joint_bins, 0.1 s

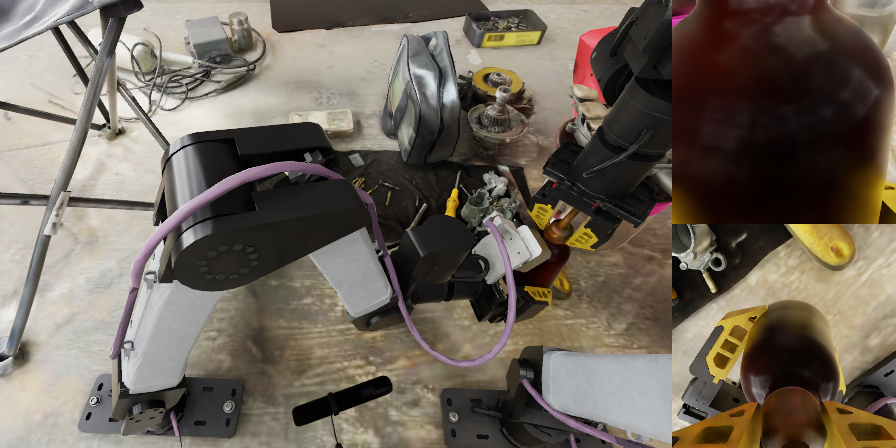R joints -9 72 69 -88 0 35, 180 -258 175, 0 0 -100, -69 -72 0, 27. L joints -67 121 48 64 11 1, 174 -257 81, 21 -96 -16, -98 -21 1, 62. Camera -94 -4 533, 60 3 -80, 4 -100 -1

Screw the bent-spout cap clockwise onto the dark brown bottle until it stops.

128 128 128 128 128 153 0 128 128 128 128 128 128 56
